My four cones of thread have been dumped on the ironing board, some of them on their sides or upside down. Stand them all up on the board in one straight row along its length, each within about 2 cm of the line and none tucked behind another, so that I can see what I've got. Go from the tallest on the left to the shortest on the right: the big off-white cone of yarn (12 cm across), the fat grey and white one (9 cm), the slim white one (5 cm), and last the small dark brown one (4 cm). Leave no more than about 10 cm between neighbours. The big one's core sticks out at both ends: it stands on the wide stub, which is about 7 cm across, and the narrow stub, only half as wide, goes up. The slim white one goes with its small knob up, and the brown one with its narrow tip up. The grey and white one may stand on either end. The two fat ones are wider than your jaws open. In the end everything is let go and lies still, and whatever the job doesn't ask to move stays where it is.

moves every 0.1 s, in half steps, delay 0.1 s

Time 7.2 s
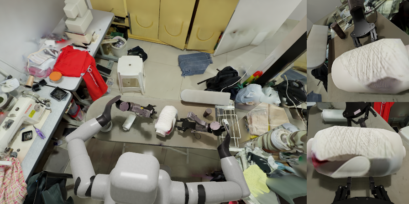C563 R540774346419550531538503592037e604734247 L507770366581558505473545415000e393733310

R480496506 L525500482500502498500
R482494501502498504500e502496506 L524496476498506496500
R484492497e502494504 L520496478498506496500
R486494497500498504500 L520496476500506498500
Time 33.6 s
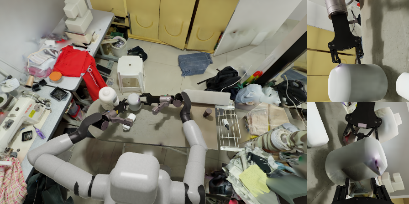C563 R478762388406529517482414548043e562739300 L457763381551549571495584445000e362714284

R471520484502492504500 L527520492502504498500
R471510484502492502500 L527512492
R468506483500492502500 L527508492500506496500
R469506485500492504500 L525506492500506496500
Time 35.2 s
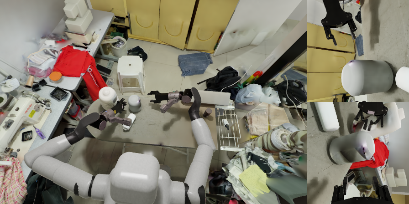C563 R496754388413545518466417544059e572731299 L453758380549551571495583444017e361712282

R573416490513498465505e556420493 L490434501502500498540
R573416490513500465500e552410494 L490434499502498498530
R577418490513500463500 L490434499502498500518
R569424490511500469500 L490442499502500500506
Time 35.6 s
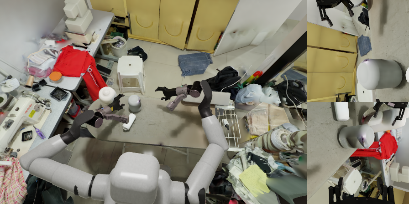C563 R511739385426564522446425538070e583717298 L452746379549550571495583444066e359709279

R560428493510500473500 L488446501
R534458497507500483500e515448493 L494468500
R508480501e510466495 L498484502
R504498500
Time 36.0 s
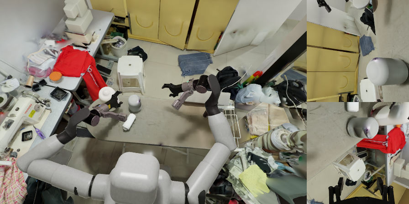C563 R521728384437573526435432534070e586707296 L450738379549550572495584445069e359707277

hold
hold
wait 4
R510506499502500498500e506500496
R542520499507502487500e519500482
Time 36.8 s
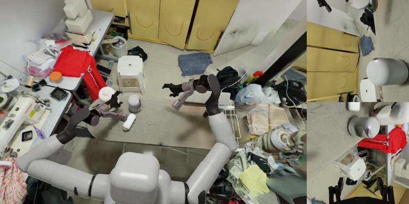C563 R521728384437574526434432533070e588706295 L450737379549550572495583445069e359707277

R586538497512506473500e537502463
R623552488517508462500e554502443
R649562476518508454500e562502425
R663566458518506450500e565500410
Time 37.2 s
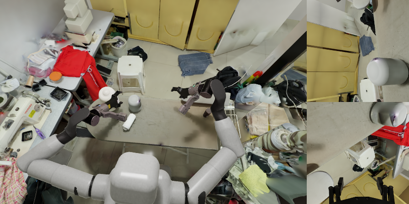C563 R541736383456582537422445529070e595705287 L450737379549550572495583445069e359707277

R666562442516504447500e560498399
R661556429512500445500e553494393
R642548420508498449500e541492394
R622540418504498455500e532492401
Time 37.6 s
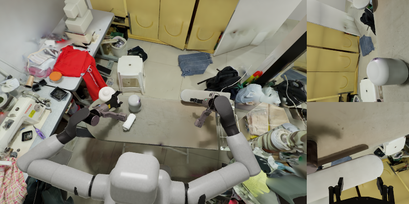C563 R575747371490588547406476526070e606705268 L450737379549550572495583445069e359707277

R596532424501496462500e521494414
R567524438500496472500e513494435
R537516461499498484500e507496459
R515508483e503498484
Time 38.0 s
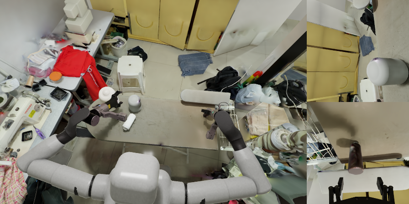C563 R593752358511587549403499523070e611703252 L450737379549550572495583445069e359707277

R502502498
hold
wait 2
R502510506
R505520512
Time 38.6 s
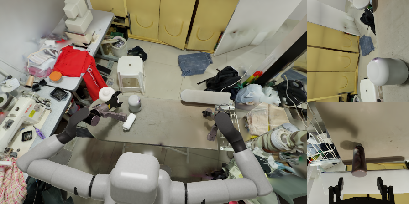C563 R594753357512587549403501523070e611703251 L450737379549550572495583445069e359707277

R503528514
R503528512
R501528512
R501528514
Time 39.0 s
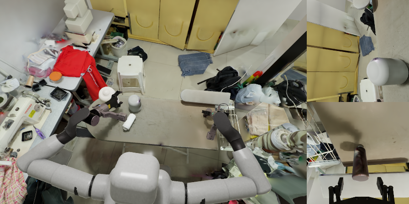C563 R595758359512586549403501523070e611704252 L450737379549550572495583445069e359707277

R501528514
R503524512
R503526512
R501528514
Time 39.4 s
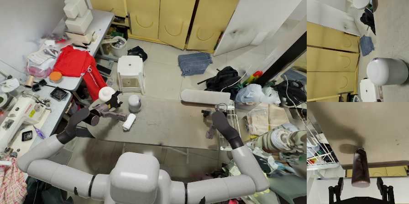C563 R595762362512586549403501523070e610705255 L450737379549550572495583445069e359707277

R501530512
R501522510
R500516506
R500512506
